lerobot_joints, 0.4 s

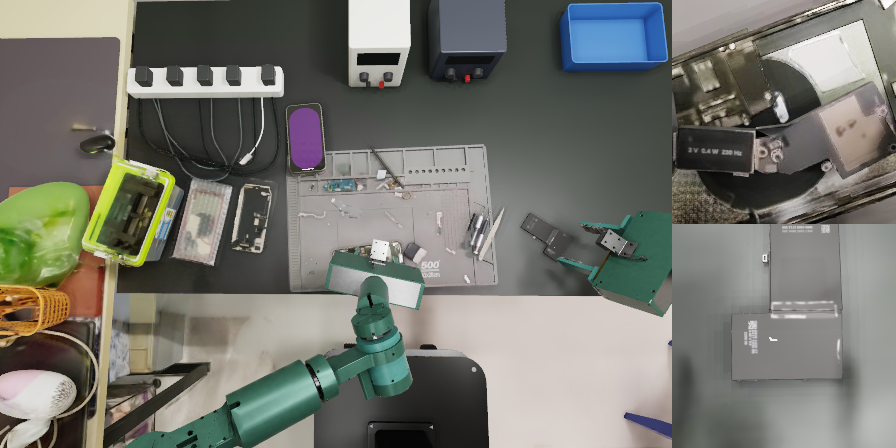R joints -84 73 96 -82 38 72 -51, 482 -279 72, 27 39 -88, 82 -57 0, 71. L joints 43 98 -13 -41 -32 59 -62, 456 88 29, 30 -8 -95, -21 -98 1, 65. Camera 421 140 814, 13 3 -99, 1 -100 -3
{"right_j1.pos": -83.6, "right_j2.pos": 73.1, "right_j3.pos": 95.8, "right_j4.pos": -82.1, "right_j5.pos": 38.4, "right_j6.pos": 71.9, "right_j7.pos": -51.2, "right_grip.pos": 89, "left_j1.pos": 43.0, "left_j2.pos": 97.7, "left_j3.pos": -12.8, "left_j4.pos": -41.0, "left_j5.pos": -31.5, "left_j6.pos": 59.0, "left_j7.pos": -62.2, "left_grip.pos": 81}

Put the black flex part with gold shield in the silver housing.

{"right_j1.pos": -84.0, "right_j2.pos": 73.2, "right_j3.pos": 95.8, "right_j4.pos": -81.9, "right_j5.pos": 38.5, "right_j6.pos": 71.7, "right_j7.pos": -51.2, "right_grip.pos": 90, "left_j1.pos": 43.4, "left_j2.pos": 99.7, "left_j3.pos": -13.1, "left_j4.pos": -39.5, "left_j5.pos": -29.4, "left_j6.pos": 60.8, "left_j7.pos": -68.8, "left_grip.pos": 67}
